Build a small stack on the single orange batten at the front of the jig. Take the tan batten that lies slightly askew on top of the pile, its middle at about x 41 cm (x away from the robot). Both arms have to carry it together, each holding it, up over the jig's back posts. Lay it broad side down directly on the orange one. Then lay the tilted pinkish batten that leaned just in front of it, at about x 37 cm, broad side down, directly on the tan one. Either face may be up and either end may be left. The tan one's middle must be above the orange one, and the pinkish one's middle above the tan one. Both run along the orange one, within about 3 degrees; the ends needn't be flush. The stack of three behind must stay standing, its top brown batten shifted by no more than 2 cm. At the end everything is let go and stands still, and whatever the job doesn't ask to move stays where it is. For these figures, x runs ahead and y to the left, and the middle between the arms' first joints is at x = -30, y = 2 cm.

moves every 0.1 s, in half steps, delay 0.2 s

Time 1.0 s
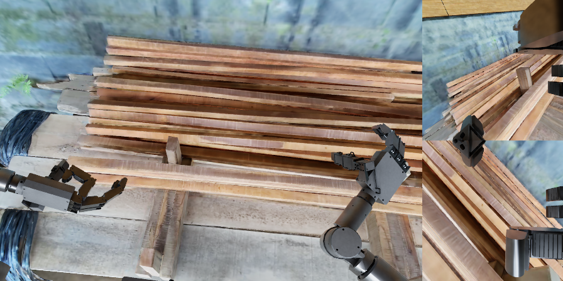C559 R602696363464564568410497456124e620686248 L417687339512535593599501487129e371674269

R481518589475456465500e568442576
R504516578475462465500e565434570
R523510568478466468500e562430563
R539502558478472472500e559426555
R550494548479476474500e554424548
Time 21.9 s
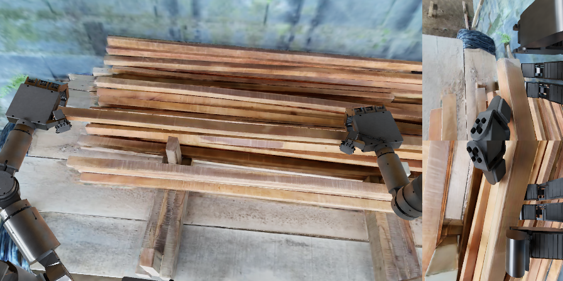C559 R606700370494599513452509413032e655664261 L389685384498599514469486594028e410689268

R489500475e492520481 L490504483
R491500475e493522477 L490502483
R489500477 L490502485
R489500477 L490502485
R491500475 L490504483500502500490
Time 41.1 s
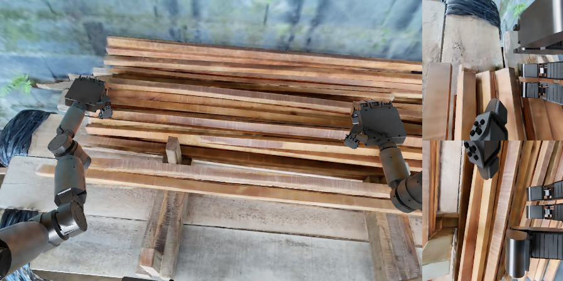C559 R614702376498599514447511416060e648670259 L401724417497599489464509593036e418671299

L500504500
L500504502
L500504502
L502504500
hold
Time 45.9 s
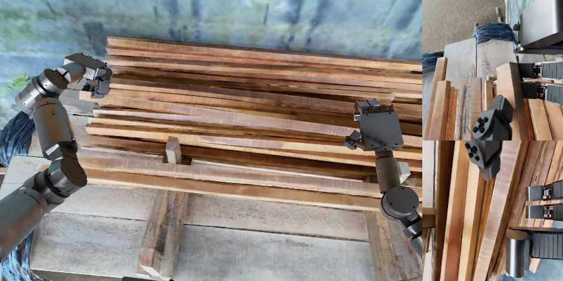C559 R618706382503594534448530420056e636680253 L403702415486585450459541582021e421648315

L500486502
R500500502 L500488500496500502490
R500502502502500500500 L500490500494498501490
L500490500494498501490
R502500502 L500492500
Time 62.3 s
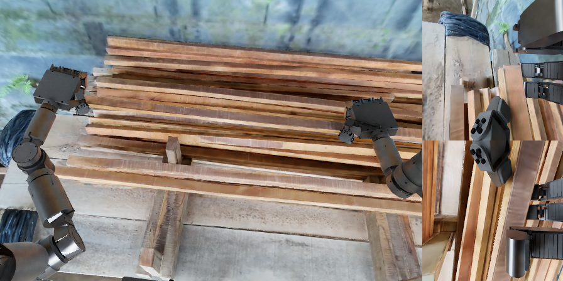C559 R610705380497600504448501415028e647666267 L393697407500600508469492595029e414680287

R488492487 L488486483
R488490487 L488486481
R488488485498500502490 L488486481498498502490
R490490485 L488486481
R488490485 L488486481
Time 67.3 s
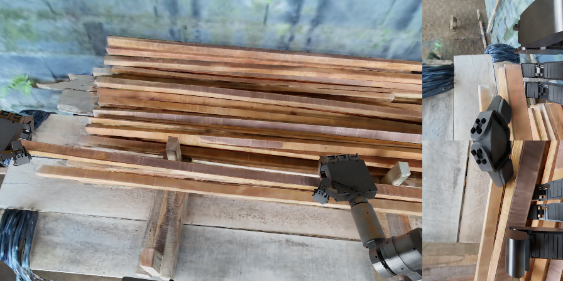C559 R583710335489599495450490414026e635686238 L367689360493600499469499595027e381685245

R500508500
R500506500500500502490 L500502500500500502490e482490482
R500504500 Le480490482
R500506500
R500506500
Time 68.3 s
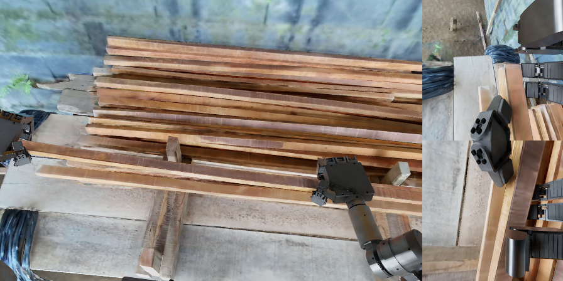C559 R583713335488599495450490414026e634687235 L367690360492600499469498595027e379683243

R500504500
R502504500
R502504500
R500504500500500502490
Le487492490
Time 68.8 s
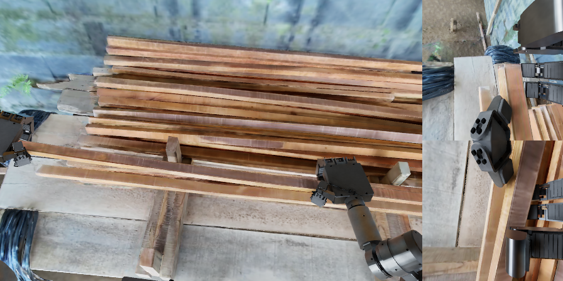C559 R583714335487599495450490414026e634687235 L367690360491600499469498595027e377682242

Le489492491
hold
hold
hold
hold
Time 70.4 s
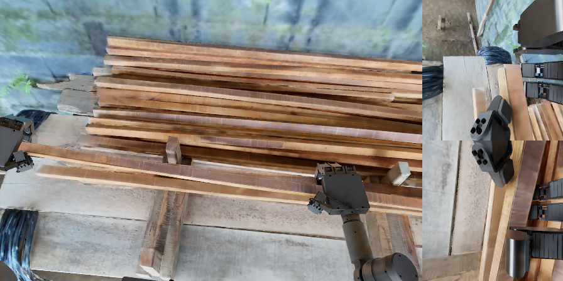C559 R583718333488599510448502415037e629689223 L366692359490599513471485595027e383684237

R500482500500500500512 L500508500e495498495
R498476500500500500506 L498516500e500500496
R498474500 L498518500
R498478500 L500514500500500498490
R498478500 L500518500
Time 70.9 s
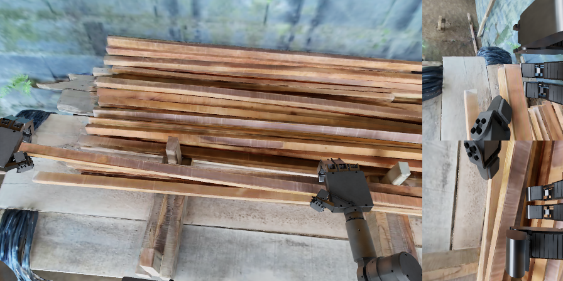C559 R584712334488599510447502415059e629689224 L366695359491599513471485594027e384685237

R500476498 L498526500500500496490
R500474500 L498528500
R498472500 L498526500
R498472500 L500526502500500496490
R498476500 L500524502
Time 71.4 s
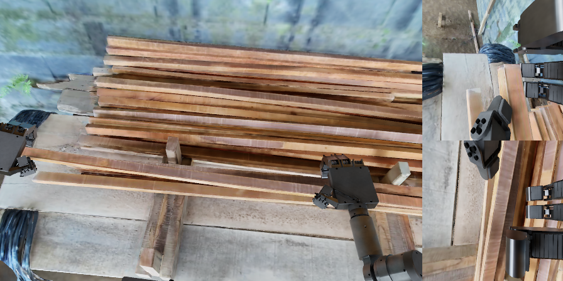C559 R584706333488599510447502415059e630689226 L365700360493599513470486594027e387686238

R498488500 L498524500
L500526500500500498490
Re489504491 L500528500
Re487504490 L500526500500500496490
L500526500
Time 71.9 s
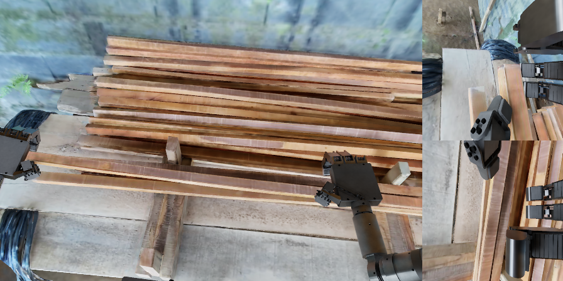C559 R584703333489599510447502415059e630689227 L364708360495599512470487594027e390687240

L500526500500500496490
L500518500
L500516500
L498518500
L500518502502500498490
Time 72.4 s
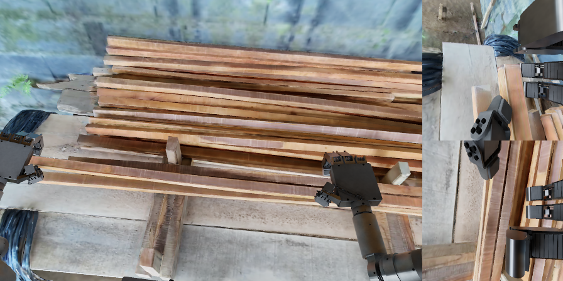C559 R584703333488599510447502415059e629689227 L364714360497599512469488594027e392688242

L500518502
L502514500500502498490
L502512500
L500514500
L500512500500500498490
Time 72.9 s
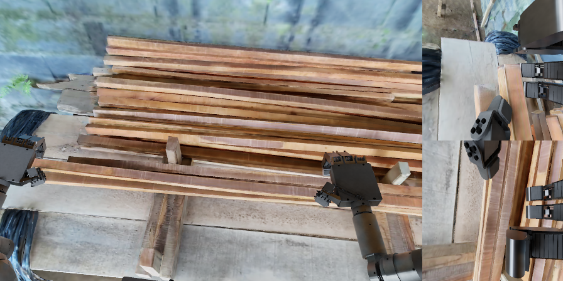C559 R584703333488599510447502415059e628689226 L364719360498599512469488594027e394689243

Re491502493 L500506500
Re491502493 L500504500
L500506502
L500508502
L500508500
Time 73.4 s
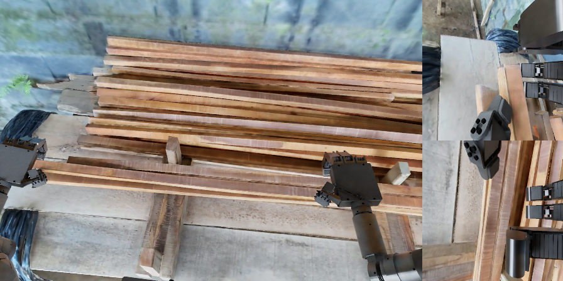C559 R584703333489599510447502415059e628690226 L364721360499599512469489595027e394689244

L500506500500500498490
L500504500
L502504500
L502504500
L500506500
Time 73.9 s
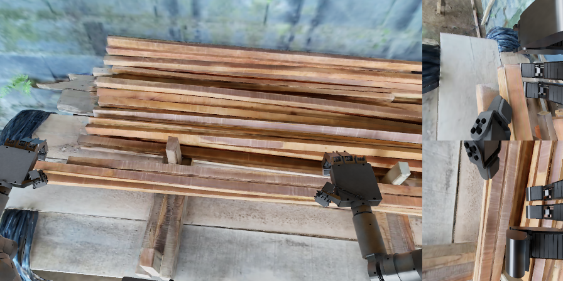C559 R584703333488599510447502415059e628690226 L364722360500599512469489595027e394689245

L500506500
hold
L500502500
L500504500
L500506502
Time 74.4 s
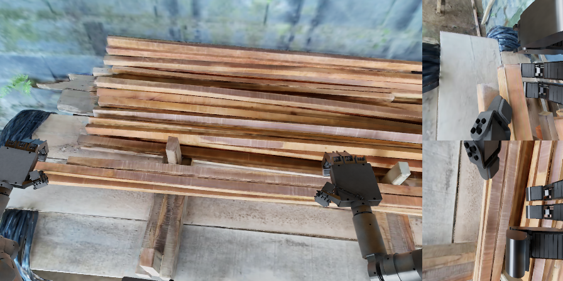C559 R583703333488599510447502415059e628690226 L364723360500599512469489594027e395689246

L500504502
L500504500500500498490
L500506500
hold
hold
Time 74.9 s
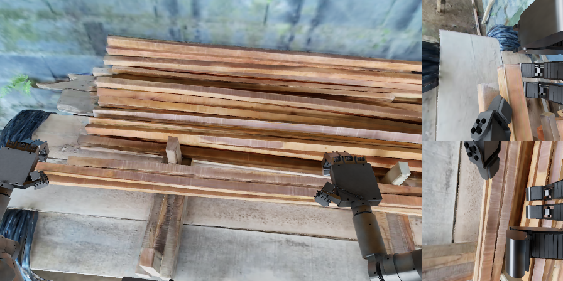C559 R584703333488599510447502415059e628690226 L363725360501599512469489594027e395689246

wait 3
L500498500500500500520
L500498498500500500519
L500494500500500500534
L500490500500500500518
L500480500500500500512
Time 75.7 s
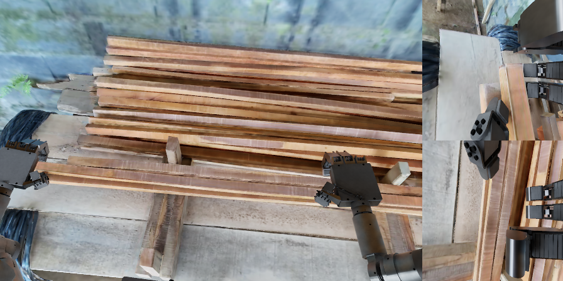C559 R584703333488599510447502415059e628690226 L363724360501599512469489594046e394689246

L500474500500500500507
L498472498
L500472498
L500472500
L500474500
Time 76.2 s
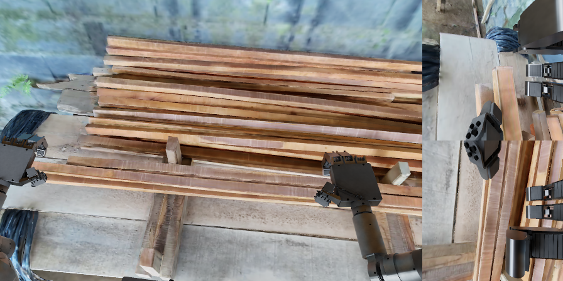C559 R584703333488599510447502415059e628690226 L364718360502599512469489594054e393689244

L500474498
L500472498
L498476500
L498490500
hold
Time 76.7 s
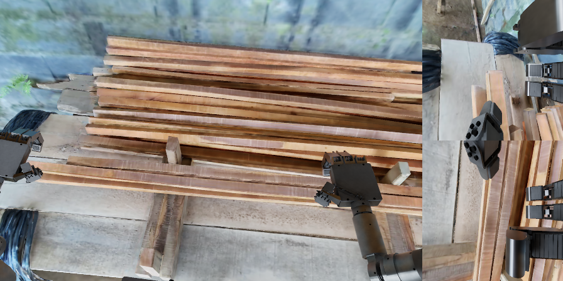C559 R584703333488599510447502415059e628690226 L364711360502599512469489594054e390688242

hold
hold
L499510494506500499516
L499520490514502498516
L501522490516502496507
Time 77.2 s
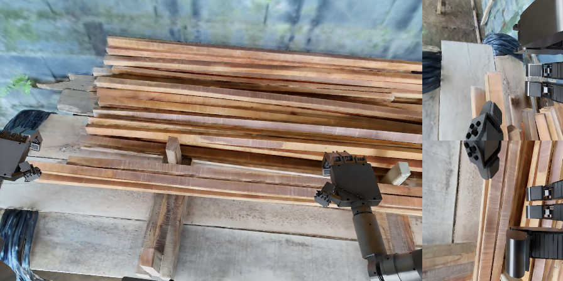C559 R584703333488599510447502415059e628690226 L363711360501599514469487594063e391688242

L499514494508500497500
L501514494508500497511
L499522492512500499511
L503522492514500496505
L501526490512500497500
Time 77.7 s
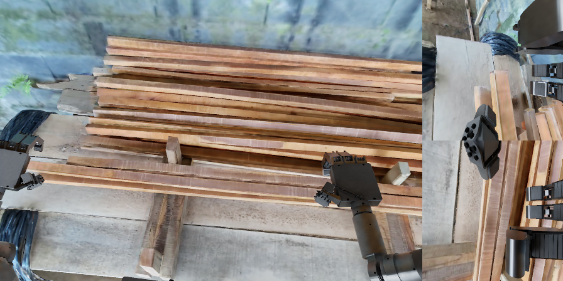C559 R584703333488599510447502415059e628690226 L363718357502597525469477592079e397690245

L501516496510500497500
L500514498506500499500
L500516498504500500500
L500516498504500500500
L500514498504500500500
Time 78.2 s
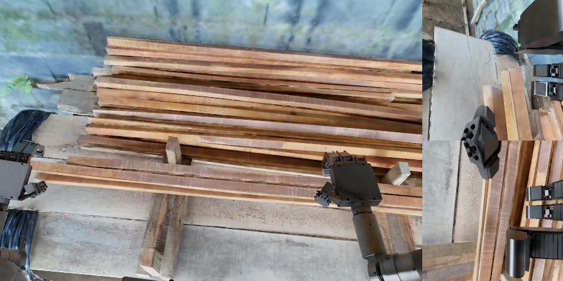C559 R584703333488599510447502415059e628690226 L362722355504595531468471590079e399690248

L500508500
L500508502e506502517
L500510502e507500521
L502506502
L501502506502500500489
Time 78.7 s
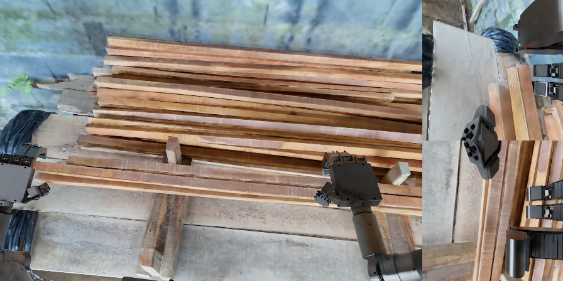C559 R584703333488599510447502415059e628690226 L363726356504594533469470590079e399690251

L501502508502500500489
L503500506
L501500506500500500490
L501504508500500500489
L501502508
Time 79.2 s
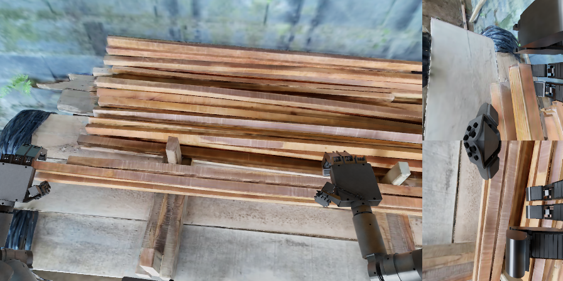C559 R584703333488599510447502415059e628690226 L363726357504594534468469590059e399690253

L501502506
L500502504
L500500504
L500500504500500500491
L500502504500500500491
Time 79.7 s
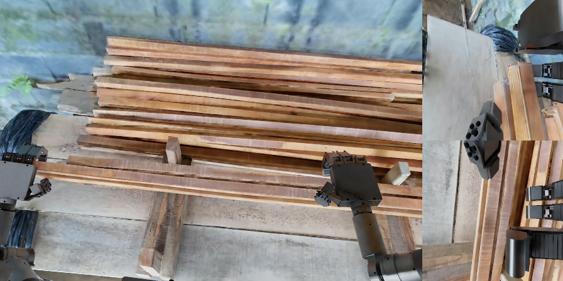C559 R584703333488599510447502415059e628690226 L363727358504594534468469590055e399690255

L500502504
L500502504
L499500504
L500500504
L500502504500500500496
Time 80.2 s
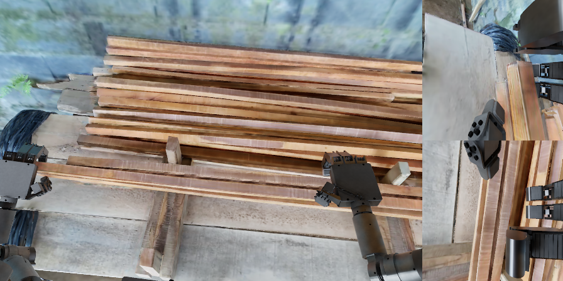C559 R584703333488599510447502415059e628690226 L363727359504594534468469590044e399690256

L500502504
L500500504
L500500504
hold
hold
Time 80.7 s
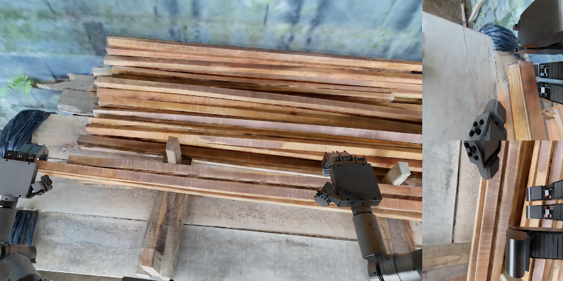C559 R584703333488599510447502415059e628690225 L363728361504594534468469590041e399689257

hold
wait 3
R506508497506500497540
R512520497511502495540
R516524496513502492517
R516524496515502492500
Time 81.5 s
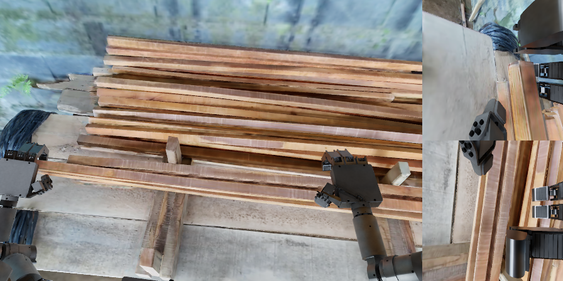C559 R585705333490598514447507416096e627690222 L363728361504594534468469590041e399689257

R513522494513500494500
R507522495511500493500
R501526494513502492500
R501526494513502492500
R501528494513502490500
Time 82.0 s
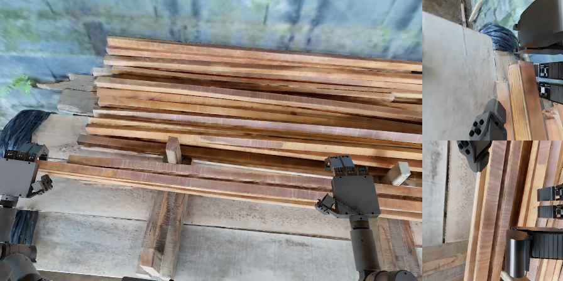C559 R587711332494596527446520418099e624689212 L363728361504594534468469590041e399689257

R501522496513502492500
R501522496513500490500
R500522496515500490500
R502520498515502492500
R502520498513502492500
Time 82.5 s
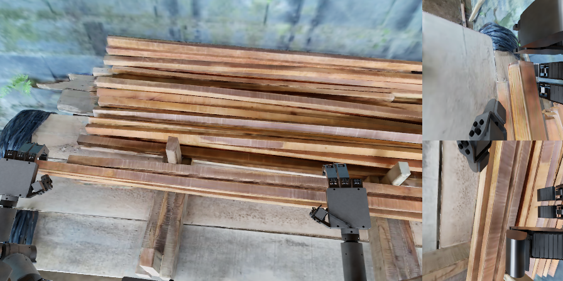C559 R586718331501592539447533422099e622690211 L363728361504594534468469590041e399689257

R500514498507500495500
R500510502504500498500
R500512504504502498500
R501512506
R500506504
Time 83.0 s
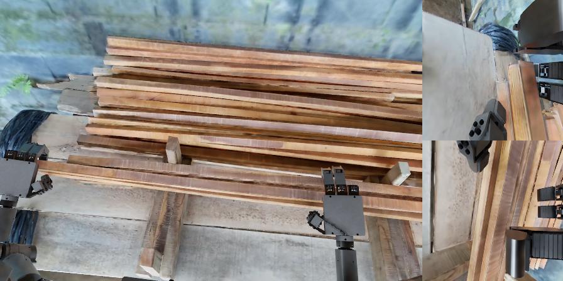C559 R587723331505589545448541425099e622690214 L363728361504594534468469590041e399689257

R501502506
R501502508
R501500510
R501500508
R501502508
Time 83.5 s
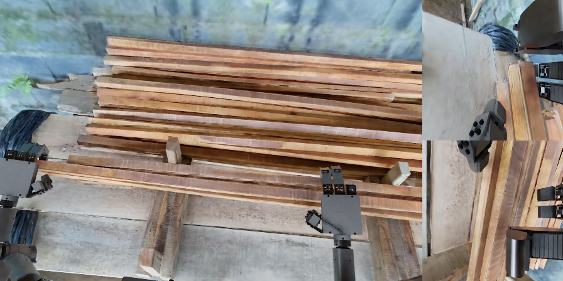C559 R587723333505589546448542426099e621690216 L363728361504594534468469590041e399689257

R503502508
R501500506
R501500506
R501500506
R500500504
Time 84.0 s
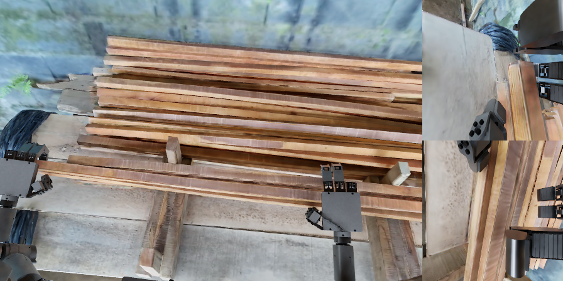C559 R587723334505589546448542426099e621691218 L363728361504594534468469590041e399689257

hold
R500500504
R501500506
R500500504
R500500504
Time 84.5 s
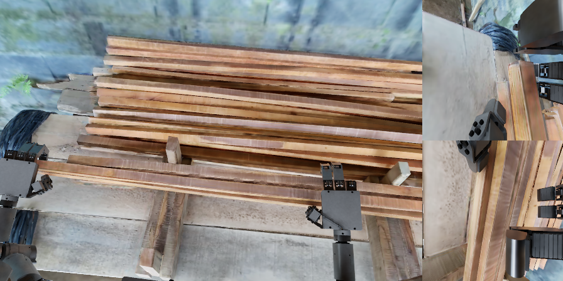C559 R587723335505589546447542426100e621691219 L363728361504594534468469590041e399689257

R501500506
R501500506
R500500504
R500500504
R501500506
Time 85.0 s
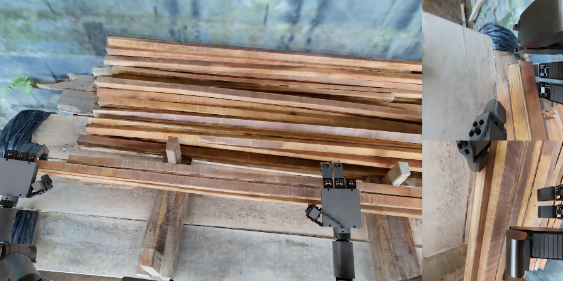C559 R587723337505589546448542426100e621691220 L363728361504594534468469590041e399689257

hold
hold
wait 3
R500500504
R501500506
R500500504
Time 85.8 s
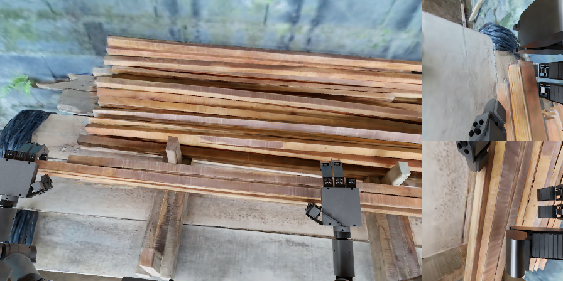C559 R587723338505589546448542426101e621691220 L363728361504594534468469590041e399689257

R500500504
hold
hold
hold
hold
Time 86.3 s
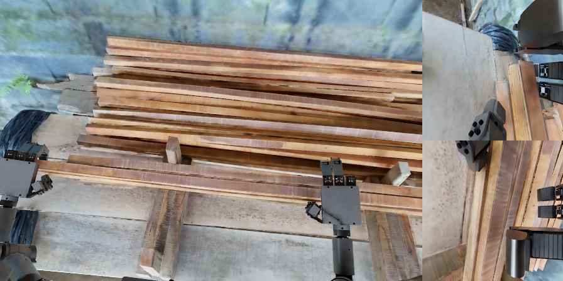C559 R587723338505589546448542426101e621691220 L363728361504594534468469590043e399689257

hold
R499500494 L500500498500500500510
R499498488 L500500496500500500510
R498490482 L499500492500500500522
R498484480 L499498490500500500519
R498490484 L499498492500500500508
R499484490 L500492496
R499476494 L500484498
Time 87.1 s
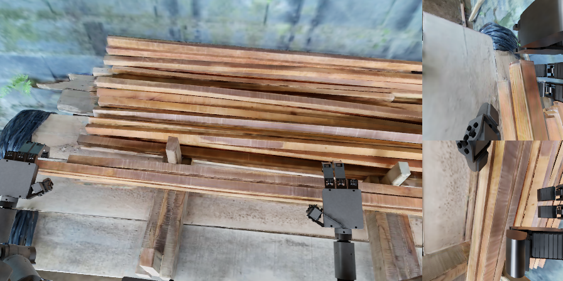C559 R587720334505589546447541426101e622690217 L363727359504594534469469590066e399690256

R499474494 L500484496
R499478494 L500486496
R498480496 L500482498
R498478498 L500476500
R500478498 L500474498
